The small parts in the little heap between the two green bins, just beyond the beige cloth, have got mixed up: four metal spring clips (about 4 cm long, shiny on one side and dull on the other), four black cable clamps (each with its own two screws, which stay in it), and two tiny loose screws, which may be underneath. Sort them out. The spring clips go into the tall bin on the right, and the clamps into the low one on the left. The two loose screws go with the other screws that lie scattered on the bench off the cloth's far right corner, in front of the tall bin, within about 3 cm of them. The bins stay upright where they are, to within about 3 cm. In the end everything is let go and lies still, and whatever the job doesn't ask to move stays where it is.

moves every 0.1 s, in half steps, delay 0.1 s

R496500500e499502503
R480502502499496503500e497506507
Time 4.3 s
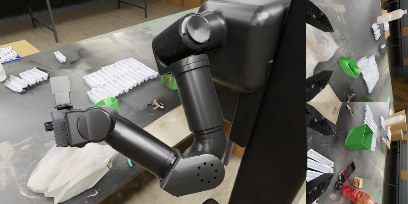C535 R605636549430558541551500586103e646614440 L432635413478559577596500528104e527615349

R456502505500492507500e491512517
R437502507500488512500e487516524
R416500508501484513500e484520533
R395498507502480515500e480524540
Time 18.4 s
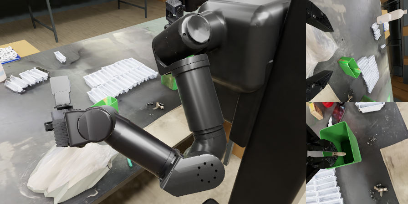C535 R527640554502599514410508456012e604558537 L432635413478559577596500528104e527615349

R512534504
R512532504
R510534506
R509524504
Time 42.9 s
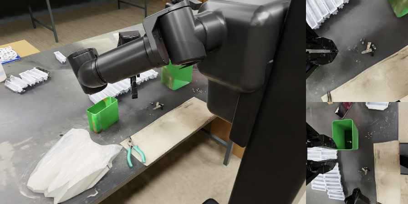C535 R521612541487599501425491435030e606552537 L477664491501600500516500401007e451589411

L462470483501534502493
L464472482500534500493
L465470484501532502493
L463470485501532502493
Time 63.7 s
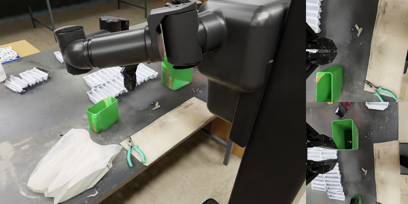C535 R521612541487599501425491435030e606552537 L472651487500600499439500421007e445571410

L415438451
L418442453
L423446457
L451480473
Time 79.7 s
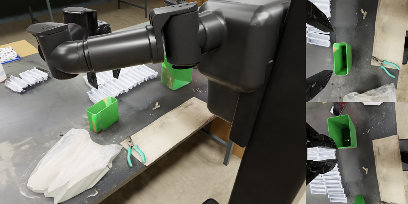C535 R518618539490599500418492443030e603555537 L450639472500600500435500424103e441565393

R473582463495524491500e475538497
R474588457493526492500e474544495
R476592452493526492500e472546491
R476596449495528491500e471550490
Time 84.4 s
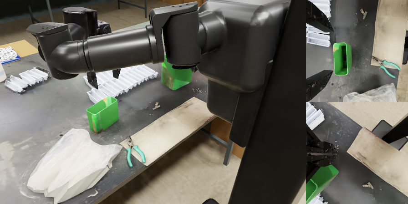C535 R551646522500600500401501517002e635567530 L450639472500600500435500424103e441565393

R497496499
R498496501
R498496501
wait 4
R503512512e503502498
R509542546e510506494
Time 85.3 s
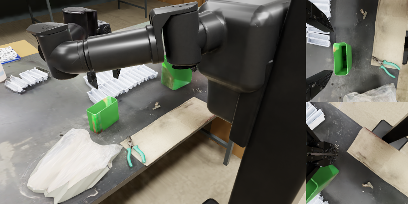C535 R551645522500600500401500516002e636567530 L450639472500600500435500424103e441565393

R527580584501502502498e519510489
R553602597e524512486
R571600581499504494498e521512488
R559570551499502494498e512508493
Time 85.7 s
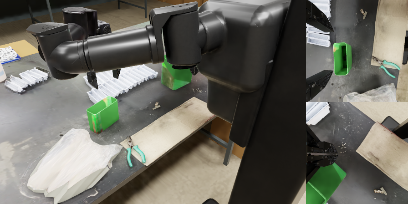C535 R556660538498600501401498515002e639569528 L450639472500600500435500424103e441565393

R531534521e505504497
R510512506
R504506500
R502504499
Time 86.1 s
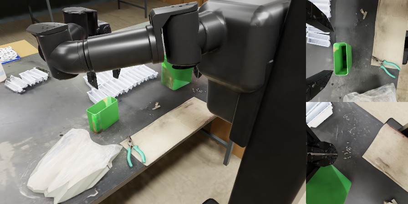C535 R561666543500600500401500516002e640569527 L450639472500600500435500424103e441565393

R502504499
R503504498
R502504499
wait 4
R502512496
R503524493
R506530490
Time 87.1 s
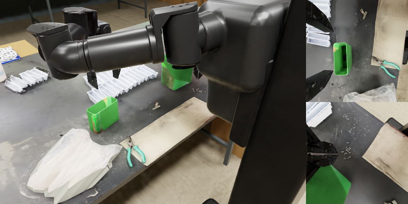C535 R562668542500600501401500516002e640570527 L450639472500600500435500424103e441565393

R506528490
R507528491
R504518495
R503518493
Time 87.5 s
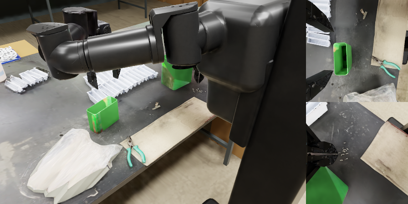C535 R563673541500600500401500516002e639572527 L450639472500600500435500424103e441565393

R501522495
R506528490
R507530491
R506530490
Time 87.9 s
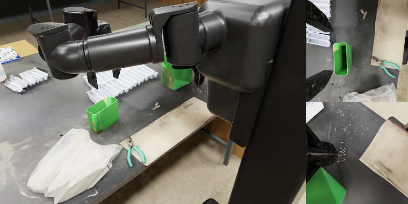C535 R563678540500600501401500516002e639573527 L450639472500600500435500424103e441565393

R503518493
R501514497
R498516501
R502512499500500500514
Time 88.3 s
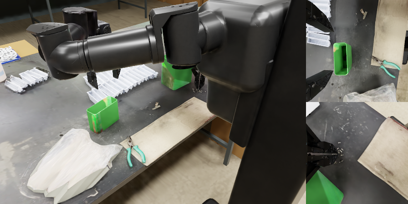C535 R563682539500600501401500516002e638575527 L450639472500600500435500424103e441565393

R502504499500500500508
R500500500500500500505
R501498502
hold
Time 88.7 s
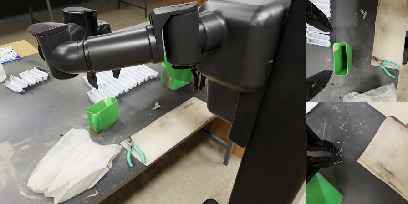C535 R563683539500600500401500516010e637575527 L450639472500600500435500424103e441565393

hold
R493468497500500500521
R486438492500500500521
R447426481501496502516
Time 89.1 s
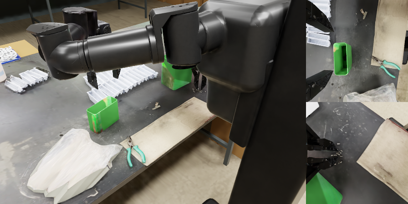C535 R564679538501600500401501516020e637575527 L450639472500600500435500424103e441565393

R419432467501494502506
R403436455500492504500
R408436455500492504500
R412436457499492503500
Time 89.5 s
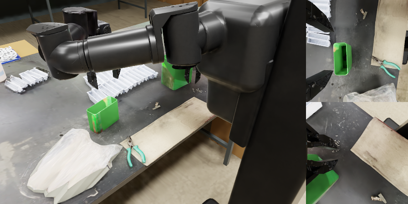C535 R550667531501600500401501513030e631574530 L450639472500600500435500424103e441565393

R414438461499492503500
R447462478
R479486492
hold
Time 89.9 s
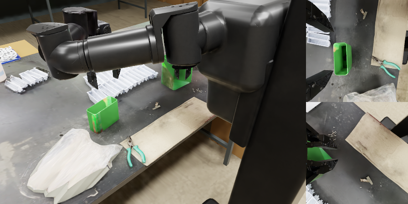C535 R537658525500600500400500509030e621575533 L450639472500600500435500424103e441565393

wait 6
R490504499e489504502
R466520490e463516501
R437540480e430530500
R416558461497502499500e404540495
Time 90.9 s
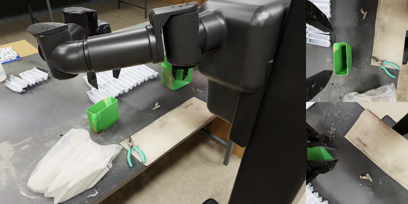C535 R532660524499600500400499509030e615577533 L450639472500600500435500424103e441565393

R404566448e389544485
R403564439e385544475
R412556438501498497500e394538467
R431544446e416528469
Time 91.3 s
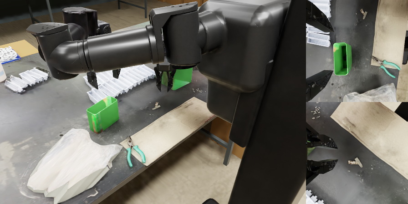C535 R512671513500600499401500510030e595585530 L450639472500600500435500424103e441565393

R458528465e449518477
R485514486e482508490
R500506500
R503504501
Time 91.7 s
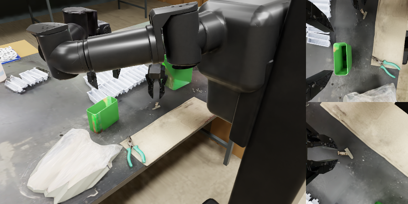C535 R504675507500600500400500509030e585588526 L450639472500600500435500424103e441565393

R503504501
R503504501
R503504501
R503504501
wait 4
R501512497501500502492
R500522493501500502492
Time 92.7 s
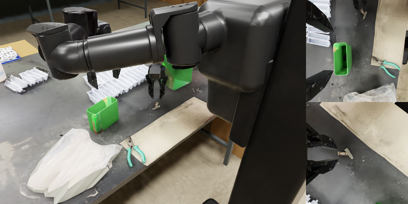C535 R505676507500600500400500510029e585589526 L450639472500600500435500424103e441565393

R503528486499500498493
R499524487
R499522491
R500524496
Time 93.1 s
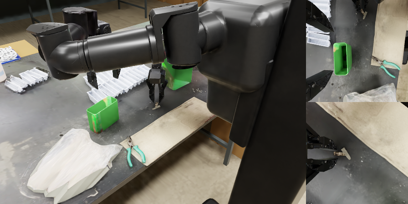C535 R505681506500600500400500510022e584591524 L450639472500600500435500424103e441565393

R501516497500500500488
R501504497500500500488
R499500498500500500491
hold
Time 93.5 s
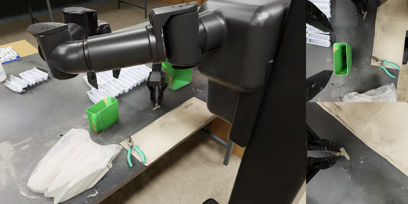C535 R505684506500600500400500510013e584592524 L450639472500600500435500424103e441565393

hold
hold
hold
R499498498500500500488
R499498498500500500488
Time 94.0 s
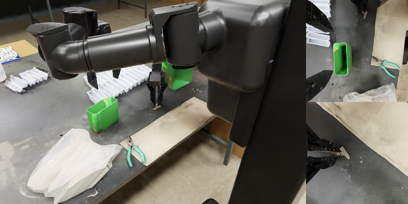C535 R505684506500600500400500510012e584591524 L450639472500600500435500424103e441565393

R502474508500494500489
R507450519500488500489
R511440549501478502489
R518442569501468502490
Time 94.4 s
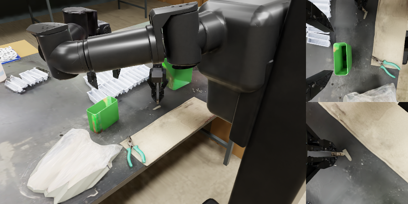C535 R506678507501600499400501502011e586589526 L450639472500600500435500424103e441565393

R511464554501482502490
R500484528
R498496504
hold
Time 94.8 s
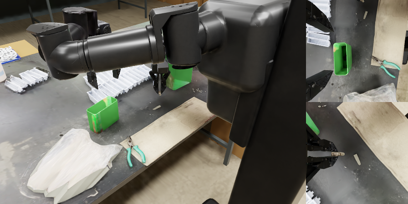C535 R508673515500600500400500492011e590583530 L450639472500600500435500424103e441565393

hold
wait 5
R509466518503492501490
R518430534503486501490
R517406548505484501490
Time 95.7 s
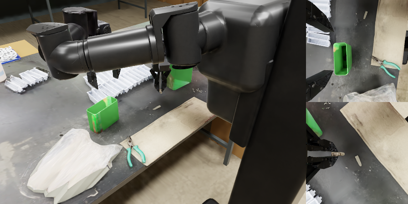C535 R510668517500600500401500488011e591580531 L450639472500600500435500424103e441565393

R518402550507484503490
R518402550505484504490
R519404552504484502490
R521406555507484503490
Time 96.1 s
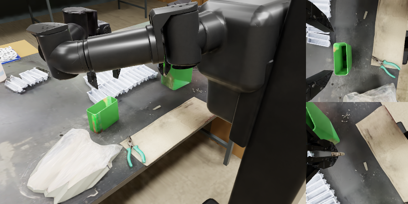C535 R514649526499600502403500476011e598570535 L450639472500600500435500424103e441565393

R521408559507484503490
R530420570505484501490
R533432583505484501490
R536444583505486501490e523456503
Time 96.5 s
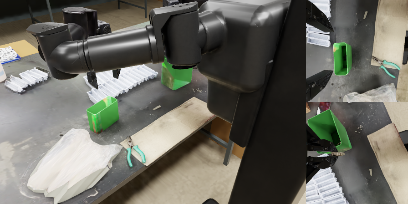C535 R520632539498600505407500463011e604561537 L450639472500600500435500424103e441565393

R532448577505488501490e517456501
R523482549504494500490
R511514522
R508534505
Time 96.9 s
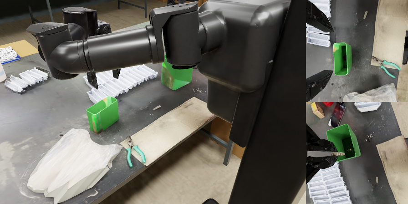C535 R525625551496600508410500456011e607555537 L450639472500600500435500424103e441565393

R509536504
R508536502
R508534502
R508534502
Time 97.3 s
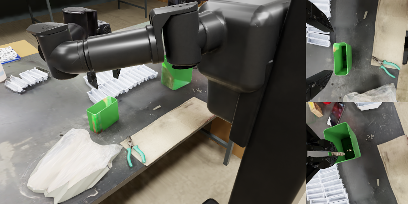C535 R526631552496600508410500456011e608557537 L450639472500600500435500424103e441565393

R508534502
R508526502
R508528502
R508532502
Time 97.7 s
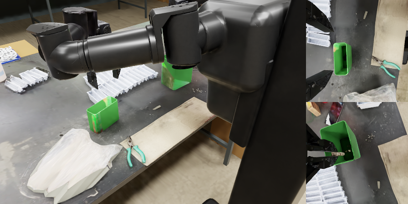C535 R527636553496600508410500456011e608559537 L450639472500600500435500424103e441565393

R510536501
R508534502
R508534502
R507534500
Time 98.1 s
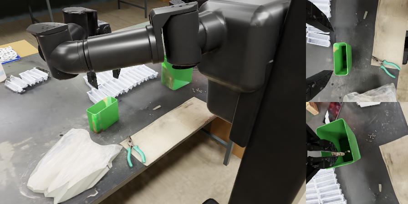C535 R528641554496600508410500457011e608561537 L450639472500600500435500424103e441565393

R507536500
R507536500
R506526499
R506526499
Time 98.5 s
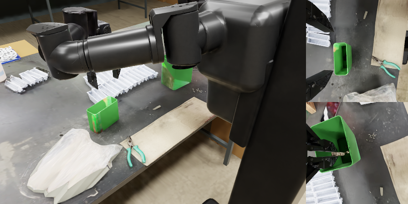C535 R529647555496600508410500457011e608563537 L450639472500600500435500424103e441565393

R505530501
R507536500
R507536500
R507534500
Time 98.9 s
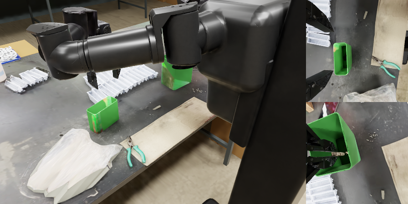C535 R529652556496600508410500457011e607565537 L450639472500600500435500424103e441565393

R507534500
R507534500
R509536499
R506526499
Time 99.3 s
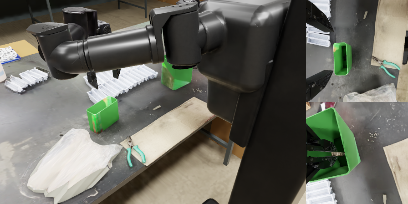C535 R530658557496600508410500457011e606567536 L450639472500600500435500424103e441565393

R506526499
R504530500
R509536499
R509536499
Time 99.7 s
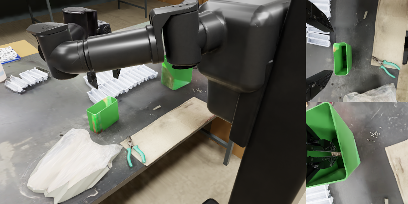C535 R531663558496600508410500457011e606569536 L450639472500600500435500424103e441565393

R509534499
R507534500
R507534500
R507536500
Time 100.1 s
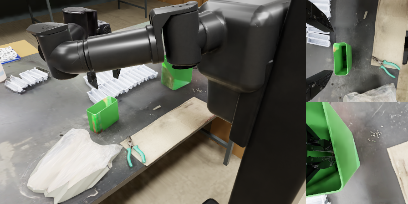C535 R532668559496600508410500457011e605571535 L450639472500600500435500424103e441565393

R506526499
R508526498
R506530499
R508534498
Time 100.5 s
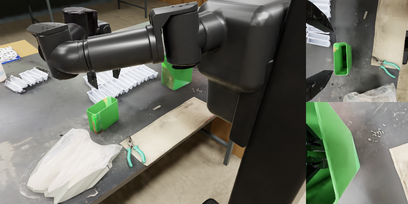C535 R532673560496600508410500457011e603573535 L450639472500600500435500424103e441565393

R505522497499500498514
R505508497499500498512
R502502496500498500510
R502500496
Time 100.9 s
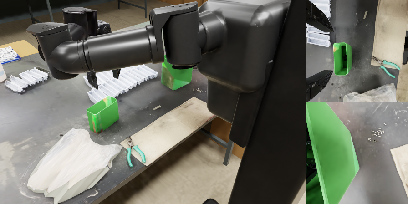C535 R533676560496600508410500457020e603573535 L450639472500600500435500424103e441565393

R497456490
R490412487
R479384489
R481380488
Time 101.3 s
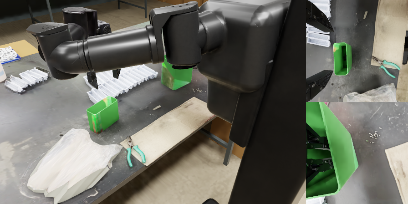C535 R533665558497600507410500456022e606570536 L450639472500600500435500424103e441565393

R481380488
R482378490
R483408487501488502509
R484436484500478500509
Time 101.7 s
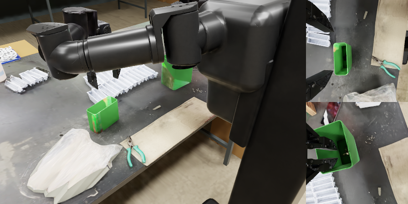C535 R530642555496600507411500455023e608561537 L450639472500600500435500424103e441565393

R486464480501468497506
R486476480502462499500
R487482478501462497500
R487484478501462497500
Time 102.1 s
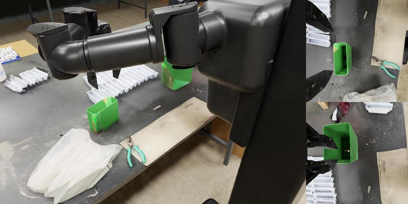C535 R528634550496600506424501435030e604558537 L450639472500600500435500424103e441565393

R487484478499460498500
R487484478499460498500
R485482479501462497500
R486482476501460497500
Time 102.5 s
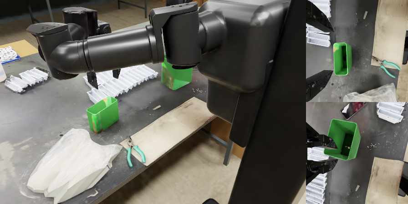C535 R526631546496600504446501416030e597556537 L450639472500600500435500424103e441565393

R487482478499460498500
R484482477499460498500
R484484477499462498500e459474490
R485484474499460498500e467432487
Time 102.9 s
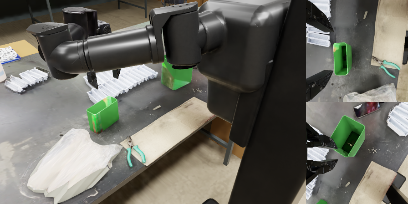C535 R524628541497600502473501404030e589553535 L450639472500600500435500424103e441565393

R488478479502460496500
R489474478502456496500e480416482
R495482487503470498500e488448488
R497490495504486500500
